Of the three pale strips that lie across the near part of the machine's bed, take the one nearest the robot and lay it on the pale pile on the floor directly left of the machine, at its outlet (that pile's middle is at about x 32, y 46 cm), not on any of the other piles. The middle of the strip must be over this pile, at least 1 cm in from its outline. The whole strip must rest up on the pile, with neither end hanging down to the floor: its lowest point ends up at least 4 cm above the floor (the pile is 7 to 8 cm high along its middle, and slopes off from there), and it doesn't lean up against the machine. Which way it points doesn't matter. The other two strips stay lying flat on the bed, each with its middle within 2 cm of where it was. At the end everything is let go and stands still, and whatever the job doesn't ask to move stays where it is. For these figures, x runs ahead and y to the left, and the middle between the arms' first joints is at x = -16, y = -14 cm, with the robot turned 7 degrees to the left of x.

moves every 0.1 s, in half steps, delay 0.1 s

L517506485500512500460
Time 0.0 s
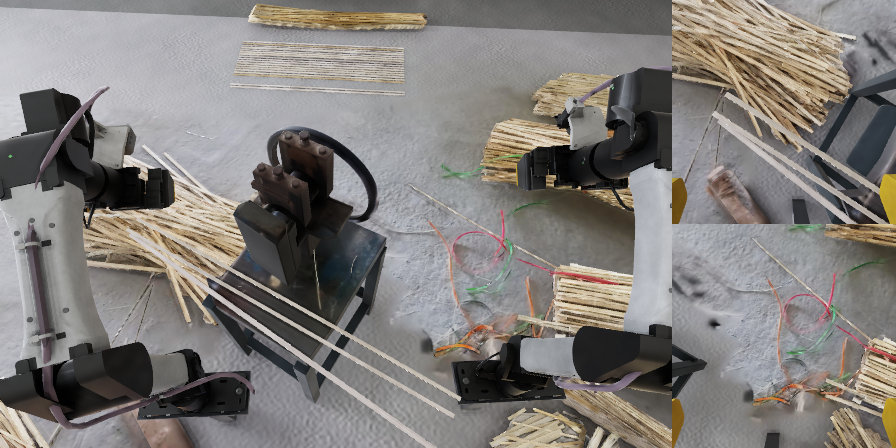C559 R593639358497588548600501504094 L416639349496590544600501508094

L534510470498524502460
L567518442498546504460
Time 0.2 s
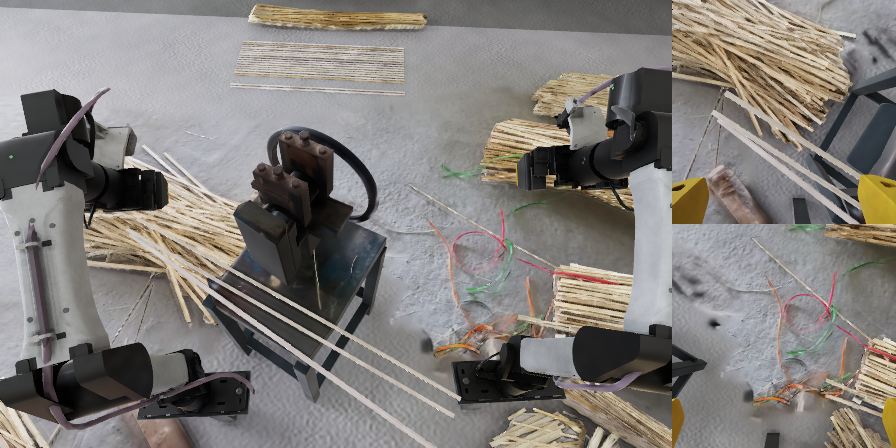C559 R593639358497588548600501504094 L416640348497590543600501506064

L592518421500564504469
L605520407502574502481
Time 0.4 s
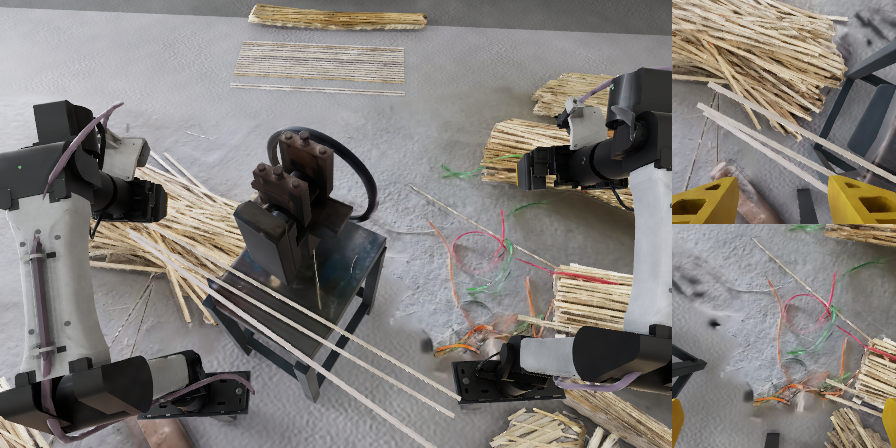C559 R593639358497588548600501504094 L422642343500591541600502494036

L605520409502578502495
L605524411500580502500
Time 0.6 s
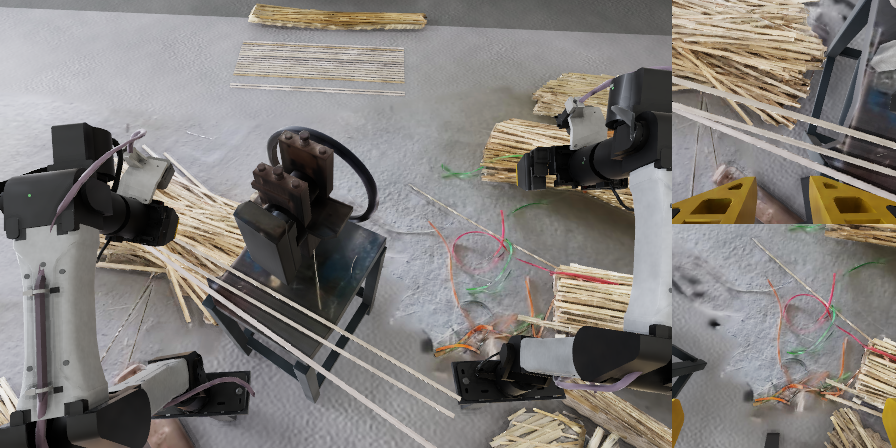C559 R593639358497588548600501504094 L430644335507591540597504475024

L605526413498580504500
L599528413498576504500
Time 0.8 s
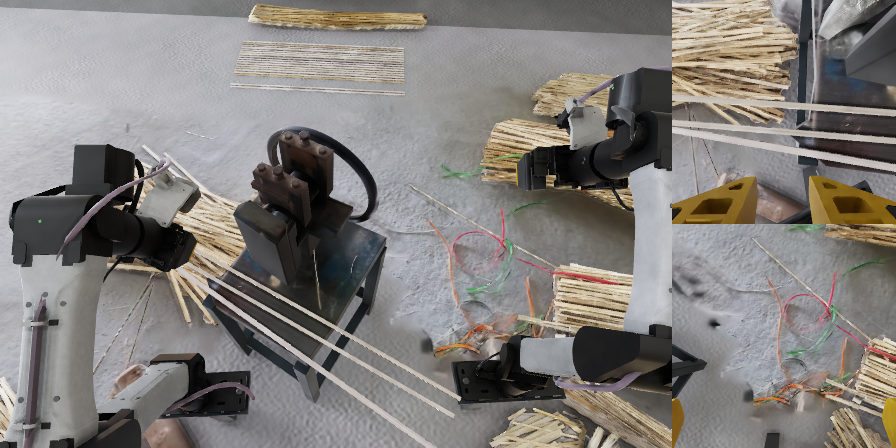C559 R593639358497588548600501504094 L439646327514592537588505454024

L593526415496568504500
L580526422494560508500
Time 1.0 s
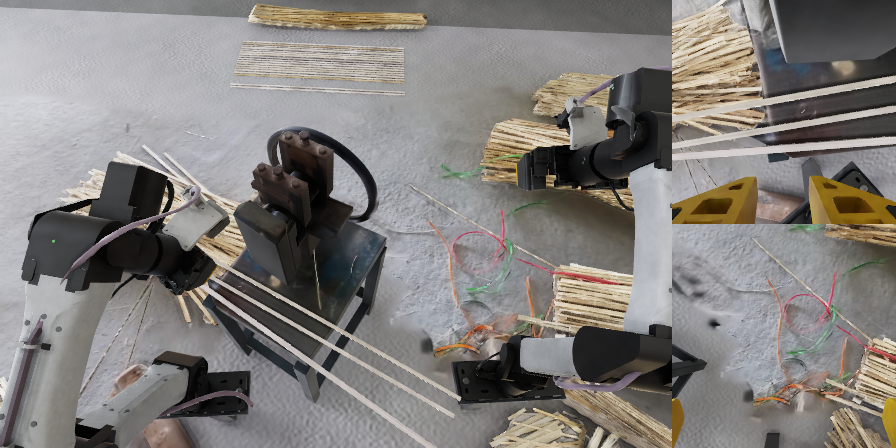C559 R593639358497588548600501504094 L448648320522592532574506433024

L570526428493550510500
L568530434491546514500
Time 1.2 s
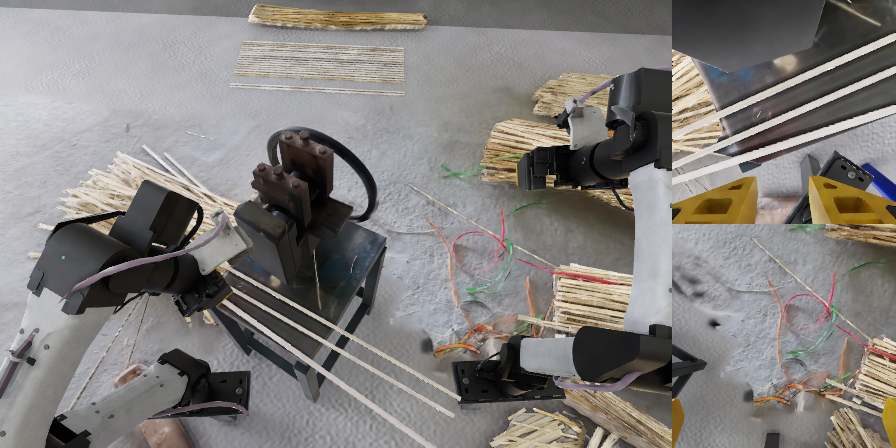C559 R593639358497588548600501504094 L456649312528592526557506418024

L570530434491546518500
L575532438491546522500
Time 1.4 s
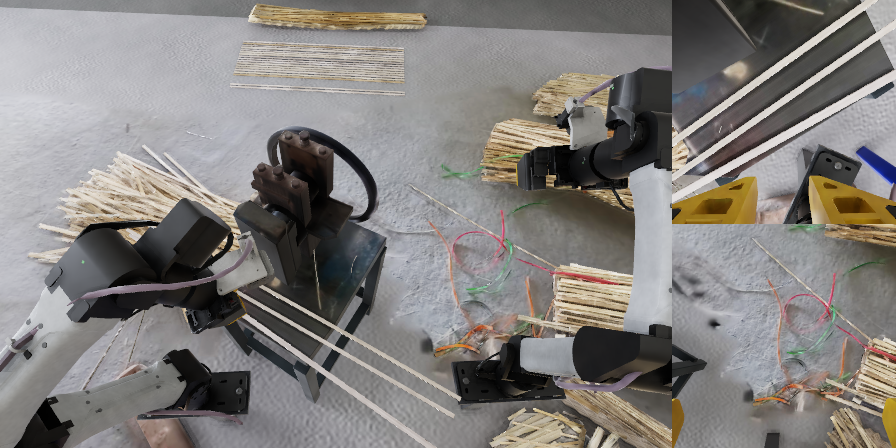C559 R593639358497588548600501504094 L463652305529594518541505409024

L579536440493548524500
L583534444495550526500
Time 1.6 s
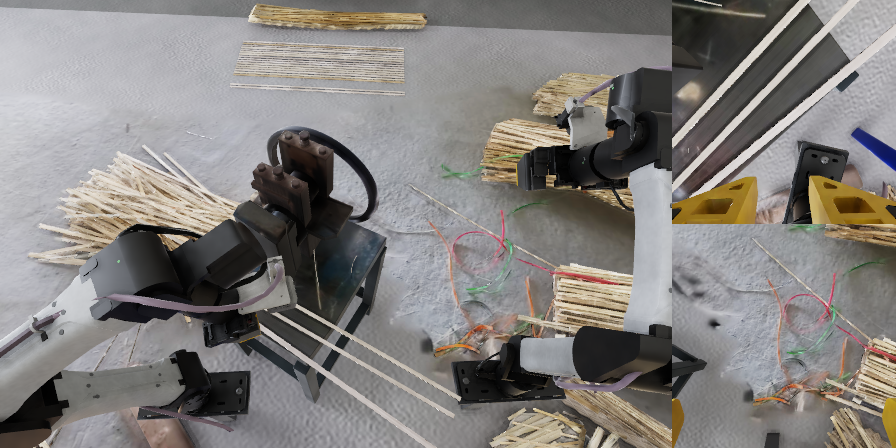C559 R593639358497588548600501504094 L470654299525596510524504403024

L583530446497552526500
L589522449501554522500
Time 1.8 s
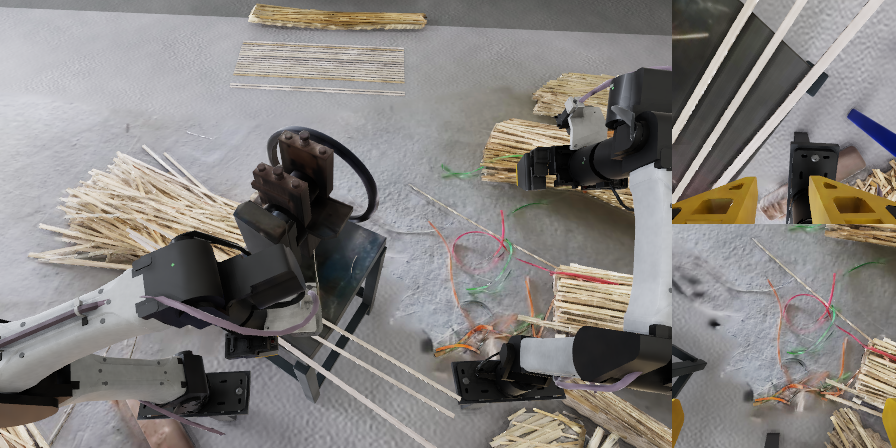C559 R593639358497588548600501504094 L477659294516599503507502400024

L593516449501560520500
L595514449505564518500
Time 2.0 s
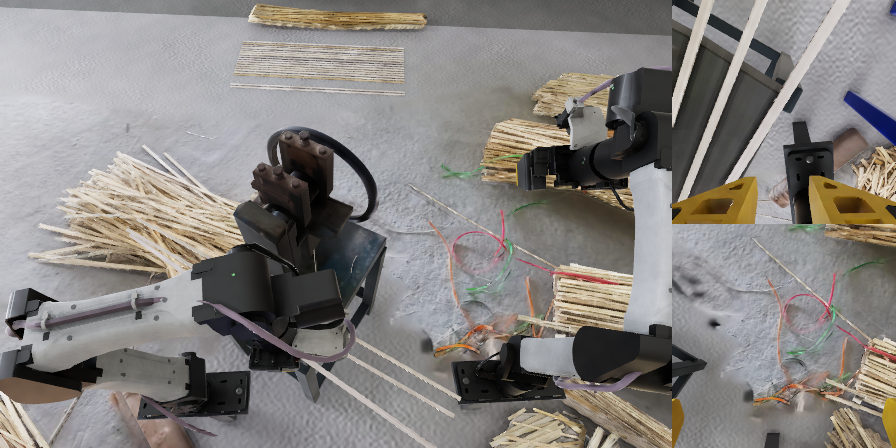C559 R593639358497588548600501504094 L484662289507600500491501400024

L595518449505566520500
L585528452507564518500
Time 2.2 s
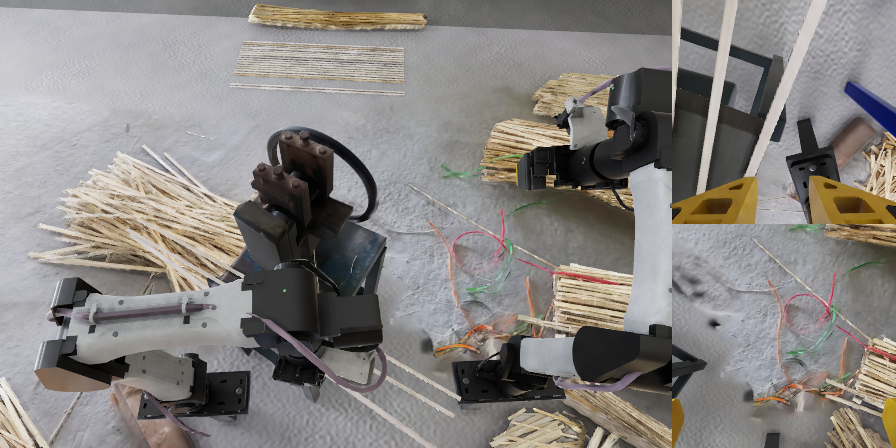C559 R593639358497588548600501504094 L492665284500600499474499403024

L578534458507560514500
L551534475508544508500
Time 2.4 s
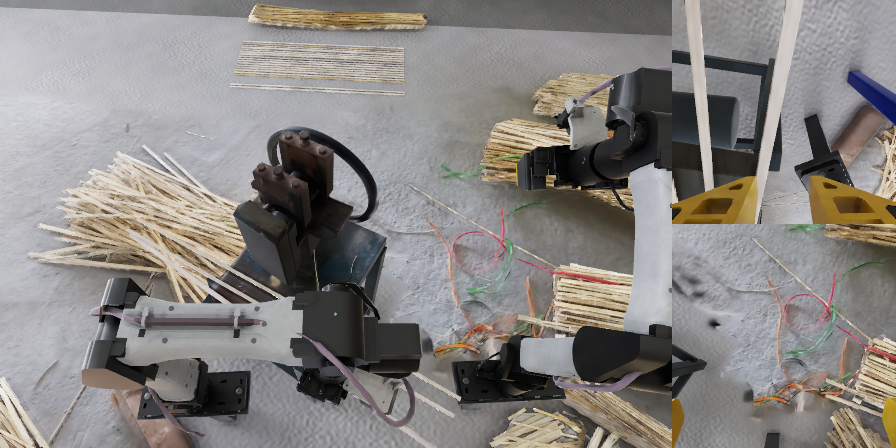C559 R593639358497588548600501504094 L499668279493600501459498409024

L535532488506530504500
L520514497504516498500
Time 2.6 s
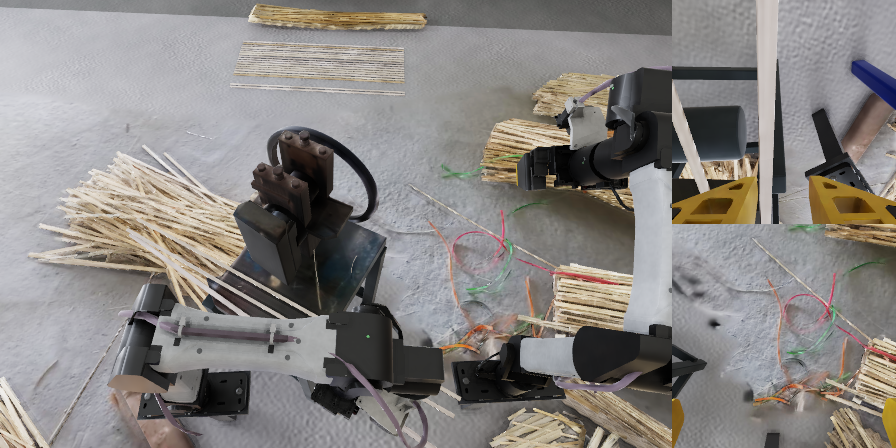C559 R593639358497588548600501504094 L503672277489599503449497414024

L510504501504510498500
L506502500502506498500
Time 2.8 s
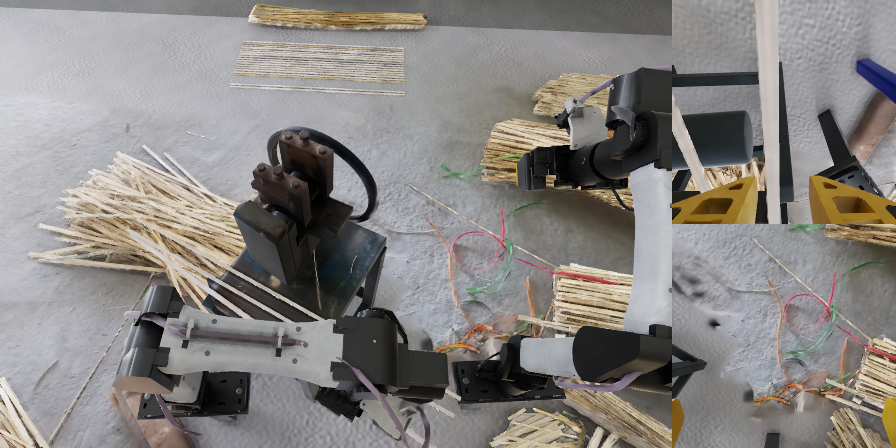C559 R593639358497588548600501504094 L504673277490599504446498416024

L504500500
L504500500
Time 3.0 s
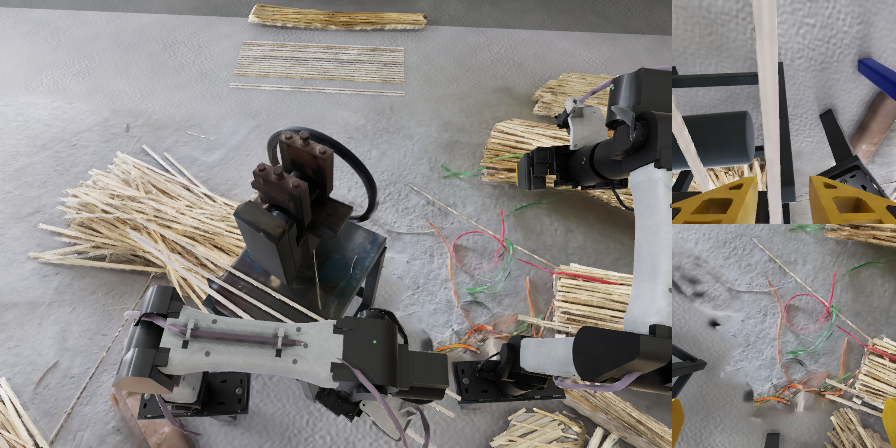C559 R593639358497588548600501504094 L504673277490599504445498417024

hold
hold
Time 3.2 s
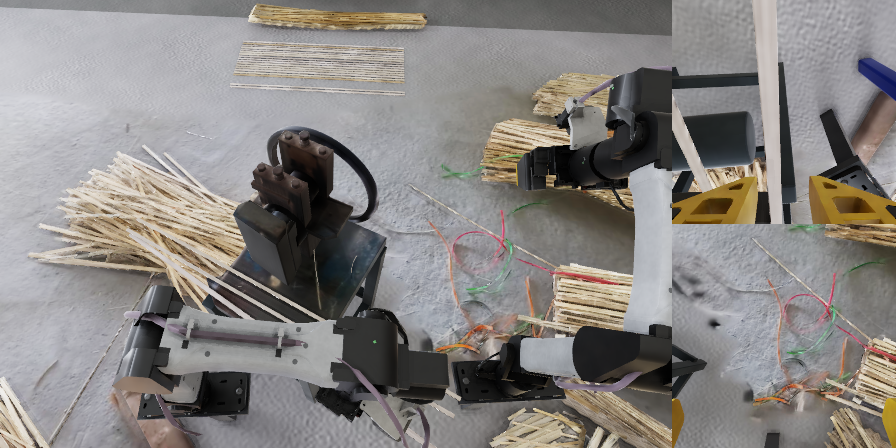C559 R593639358497588548600501504094 L504673277490599504444498417024

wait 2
L504514502512500493500
L506526504521500487500
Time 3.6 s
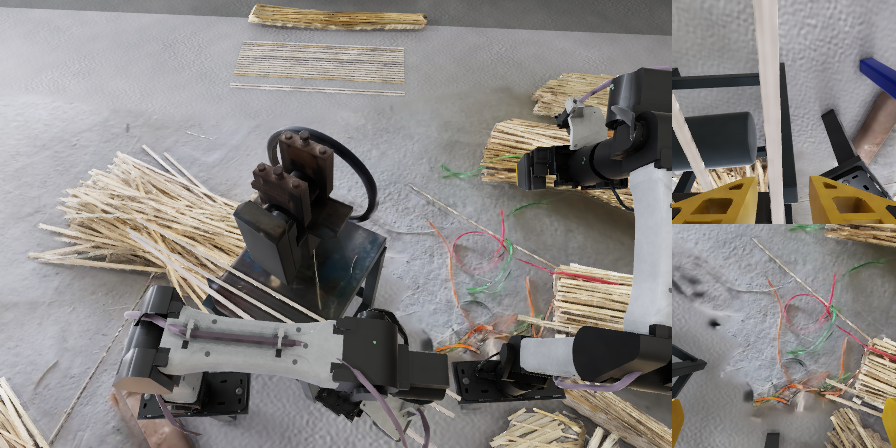C559 R593639358497588548600501504094 L505673277492600505444499417024

L496530508525498487500
L491510514521494489500
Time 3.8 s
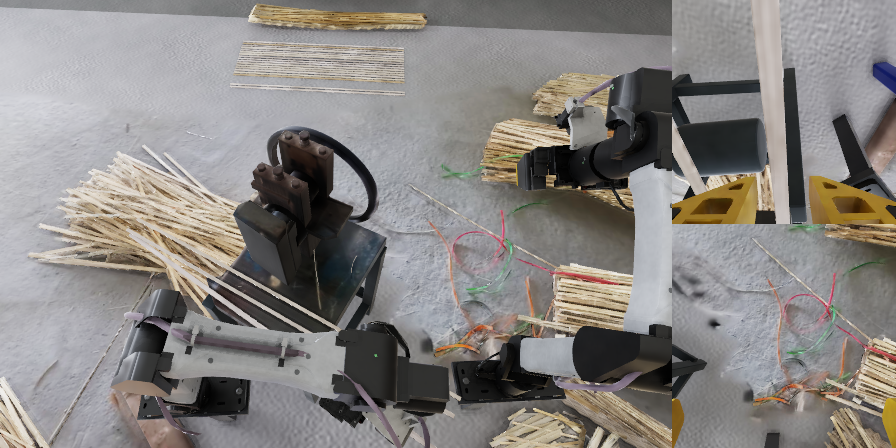C559 R593639358497588548600501504094 L506678276494599510442505419024

L491500514515492489500
L495500512511492491500
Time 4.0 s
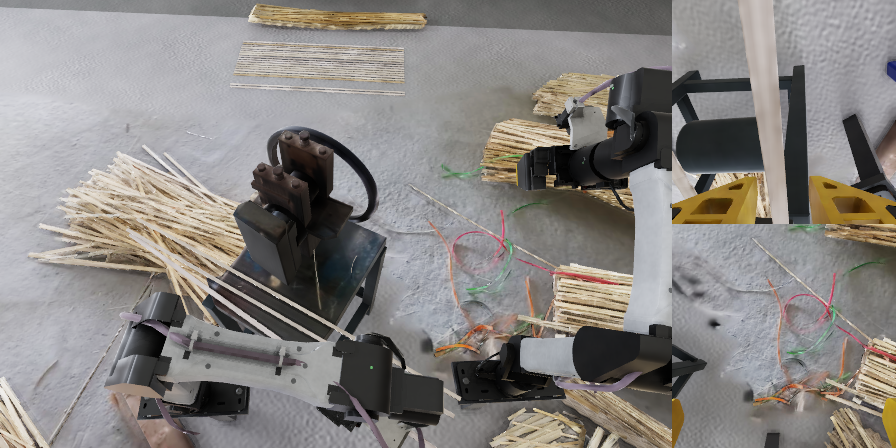C559 R593639358497588548600501504094 L506679276496599515442510420024

L494506508508494492500
L494506506506494494500
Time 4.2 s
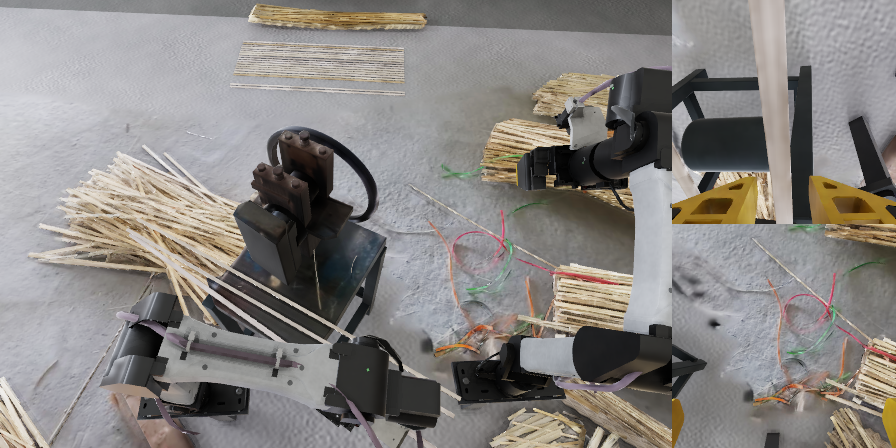C559 R593639358497588548600501504094 L506680277498598517442513419024

L492506506504494494500
L494506504502494494500
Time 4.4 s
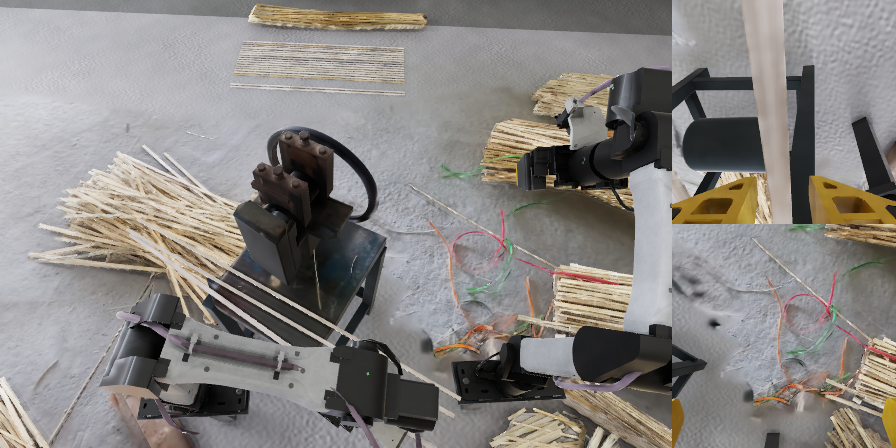C559 R593639358497588548600501504094 L506682277498598519442514420024

L492500504500494494500
L494494504500494496500
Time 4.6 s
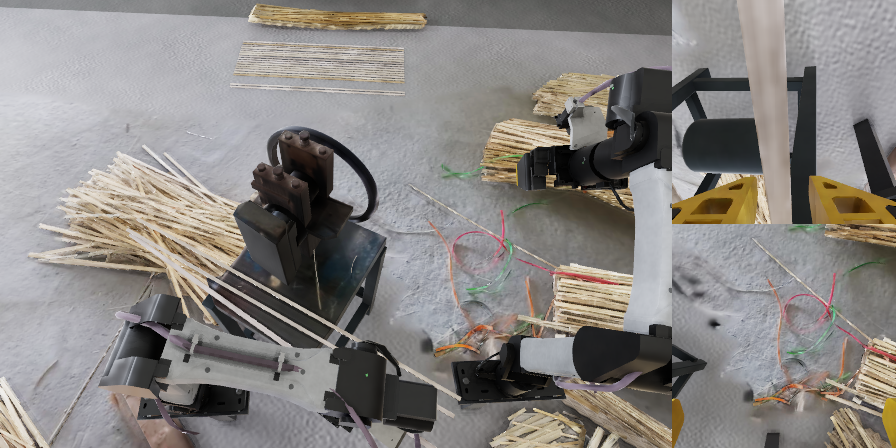C559 R593639357497588548600501504094 L506683277499598519443515420024

L494490502500496496500
L496490502500496496500
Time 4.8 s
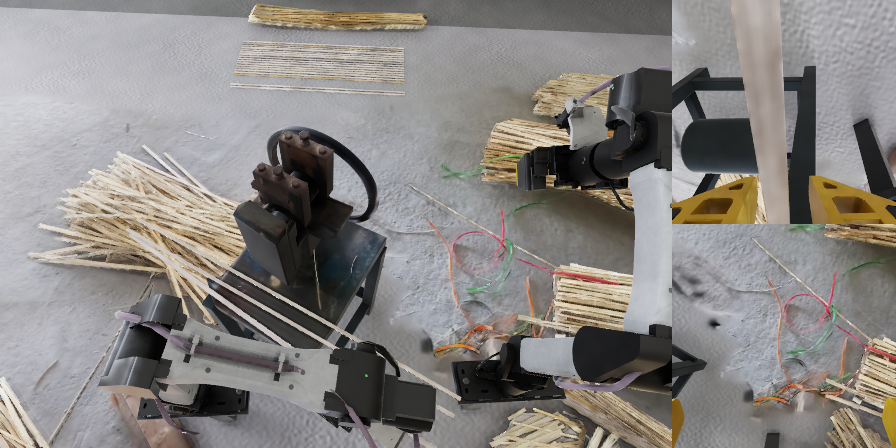C559 R593639357497588547600501504094 L506684277499598519443515419024

L496490502500496496500
L496490502500496496500
L496490502500496496500
L496490502500496496500
L496490502500496496500
L496494502
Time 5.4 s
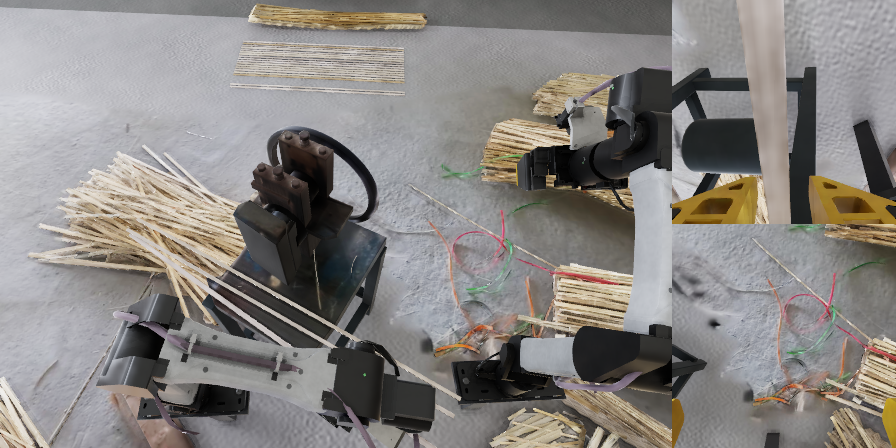C559 R593639357497588547600501504094 L506683277500598519443516419024

L496498502
L496502502
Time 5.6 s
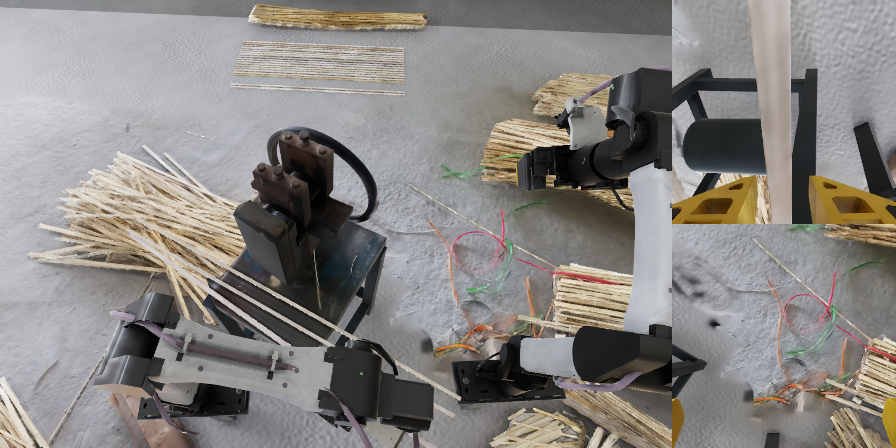C559 R593639357497588547600501504094 L506682277500598519444516419024

L496502502
L496502502
L496500502
L496500502
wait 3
L498500500500498500495
L498500500500498500495
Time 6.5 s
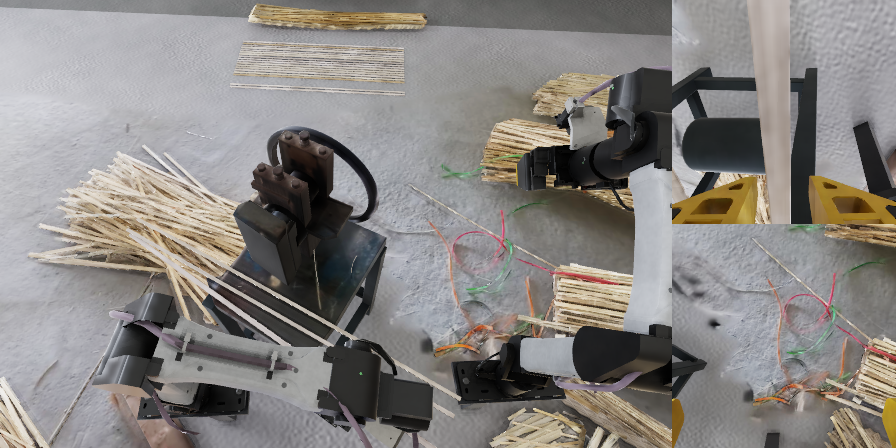C559 R593639357497588547600501504094 L505682277500598519444516419023

L498500500500500500494
L498500500500500500494
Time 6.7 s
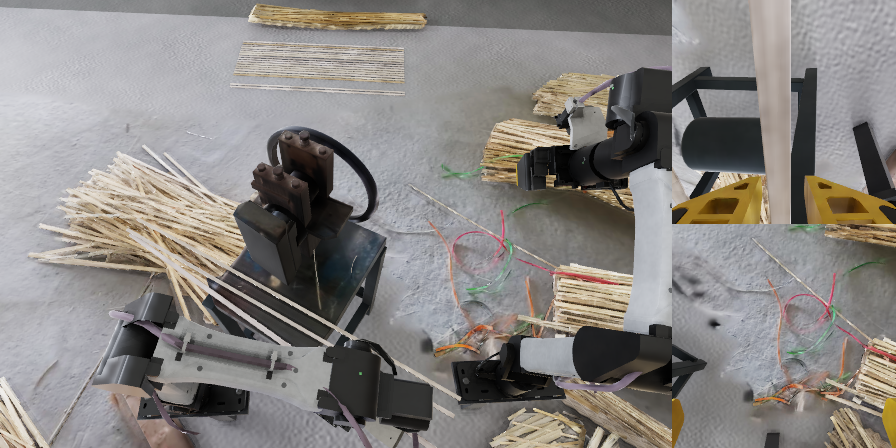C559 R593639357497588547600501504094 L505682277500598519445516418019

L500500500500500500494
L500500500500500500495
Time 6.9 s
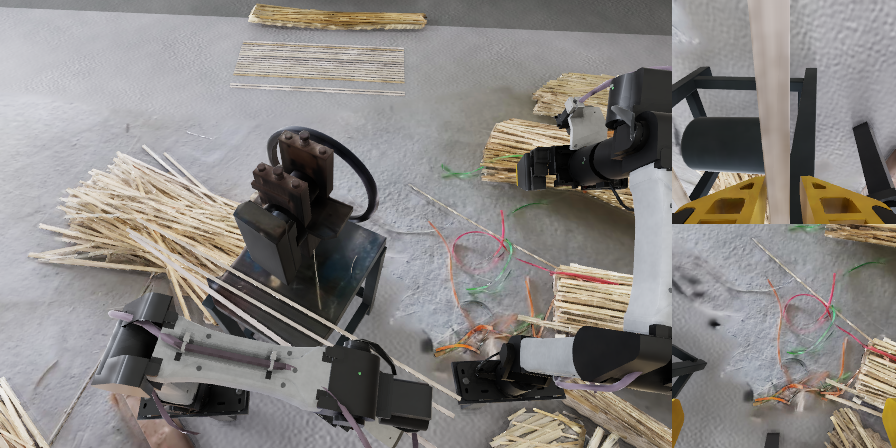C559 R593639357497588547600501504094 L505682277500598519445516418014

L500500500500500500495
L500500500500500500495
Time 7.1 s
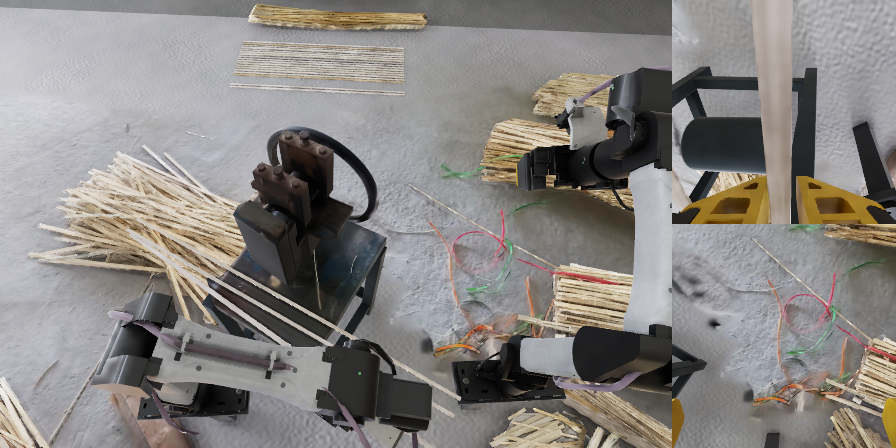C559 R593639357497588547600501504094 L505682277500598519445516418010

L500500500500500500495
L500500500500500500495
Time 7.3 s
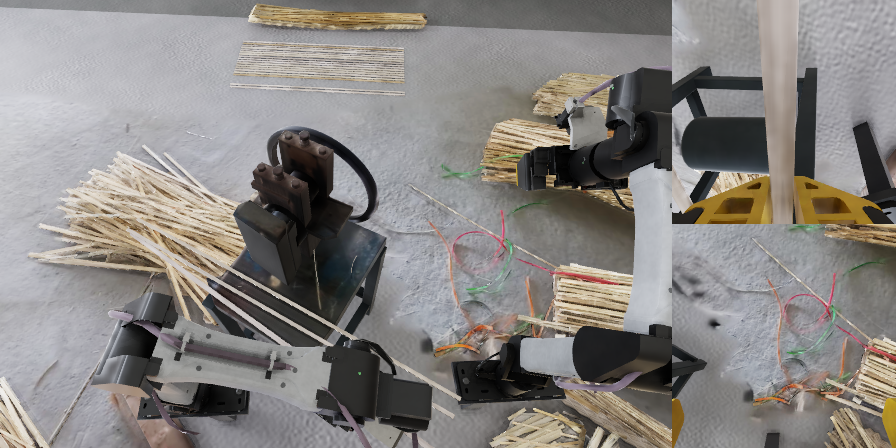C559 R593639357497588547600501504094 L505682278500598519445516418009

L500500500500500500495
L496500494500496500507
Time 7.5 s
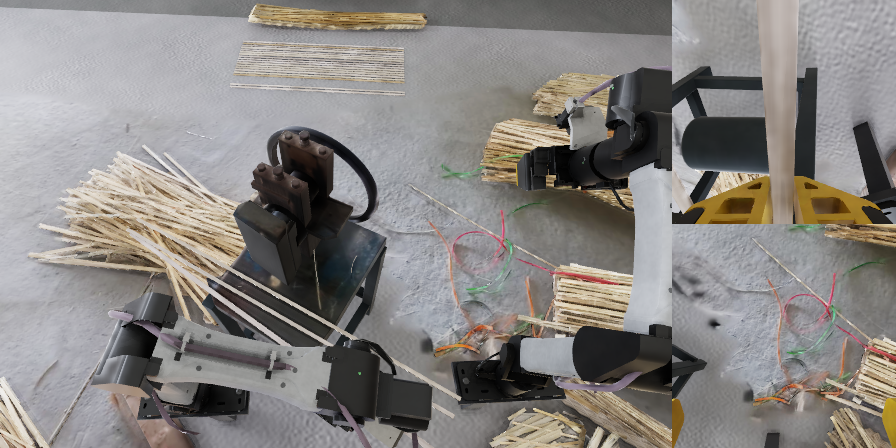C559 R593639357497588547600501504094 L505682278500598519445516418009

L493496490500492500500
L493480490498492502500
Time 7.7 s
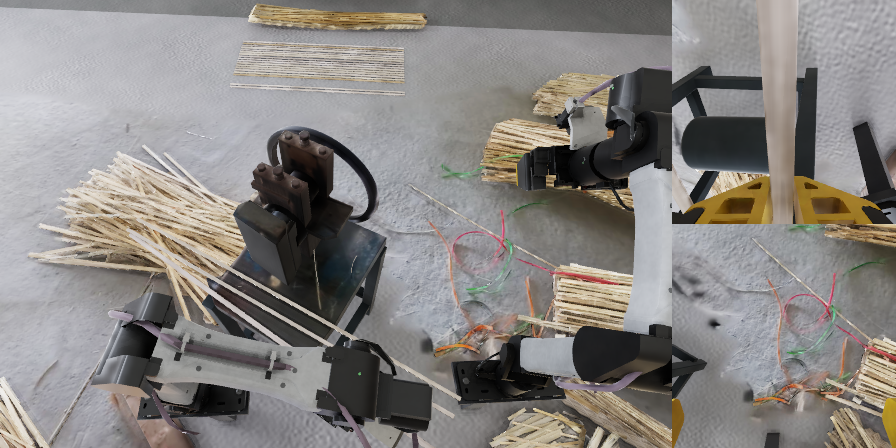C559 R593639357497588547600501504094 L505682277501598520445517418009

L496462494498490502500
L504428504494494500500
